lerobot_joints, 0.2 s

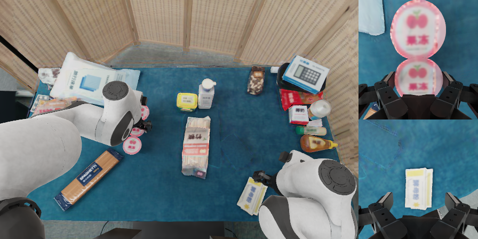R joints 8 -28 -25 -171 -20 143 -19, 301 -316 137, 0 0 -100, -41 -91 0, 85. L joints 7 16 -13 -136 10 151 -54, 503 189 68, 0 2 -100, -11 -99 -2, 74. Camera 243 -10 879, 36 3 -93, 7 -100 0
{"right_j1.pos": 8.0, "right_j2.pos": -28.4, "right_j3.pos": -25.2, "right_j4.pos": -170.8, "right_j5.pos": -20.2, "right_j6.pos": 143.0, "right_j7.pos": -19.2, "right_grip.pos": 100, "left_j1.pos": 6.7, "left_j2.pos": 16.4, "left_j3.pos": -12.7, "left_j4.pos": -135.8, "left_j5.pos": 10.2, "left_j6.pos": 151.3, "left_j7.pos": -53.6, "left_grip.pos": 87}

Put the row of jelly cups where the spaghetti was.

{"right_j1.pos": 8.0, "right_j2.pos": -28.4, "right_j3.pos": -25.2, "right_j4.pos": -170.8, "right_j5.pos": -20.2, "right_j6.pos": 143.0, "right_j7.pos": -19.2, "right_grip.pos": 100, "left_j1.pos": 8.5, "left_j2.pos": 20.4, "left_j3.pos": -12.6, "left_j4.pos": -132.8, "left_j5.pos": 9.1, "left_j6.pos": 152.4, "left_j7.pos": -49.5, "left_grip.pos": 40}
